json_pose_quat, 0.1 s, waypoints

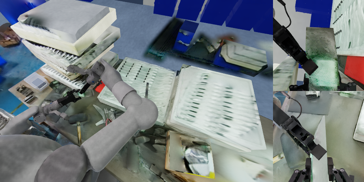R 437 -38 239, -7 67 -74, 97 -12 -20, 25. L 431 -11 216, 63 -78 -3, -18 -10 -98, 40. Camera 30 -406 888, 53 0 -85, 1 -100 1
{"right": {"position": [0.437, -0.038, 0.239], "rotation": [0.303, -0.722, -0.589, -0.200], "gripper": 0.025}, "left": {"position": [0.431, -0.011, 0.216], "rotation": [0.164, -0.308, 0.650, -0.675], "gripper": 0.040}}

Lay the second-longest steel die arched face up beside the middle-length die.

{"right": {"position": [0.438, -0.038, 0.240], "rotation": [0.301, -0.723, -0.589, -0.199], "gripper": 0.000}, "left": {"rotation": [0.163, -0.307, 0.650, -0.676], "gripper": 0.000}}
